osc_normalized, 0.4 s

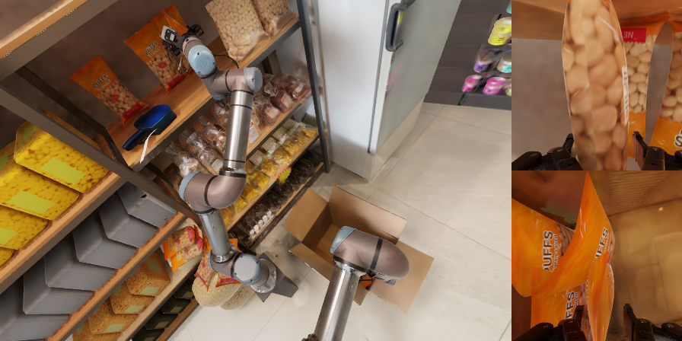R 478 6 275, 3 -9 -100, 11 99 -9, 44. L 494 868 1530, 29 96 3, -95 29 -13, 62. Camera 158 -98 1805, 18 60 -78, 69 -64 -34

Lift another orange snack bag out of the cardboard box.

[0.000, -0.012, -0.119, 0.000, 0.000, 0.000, -0.01, -0.040, -0.131, 0.000, 0.000, 0.000, 0.000, -0.46]
